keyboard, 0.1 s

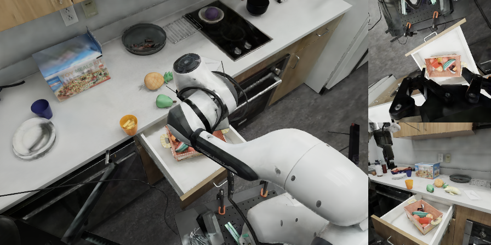R 70 777 482, 18 98 9, -97 19 -12, 88. Camera 1239, 0 84 54, 100 0 0

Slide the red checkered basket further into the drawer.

> d1 f13 w6
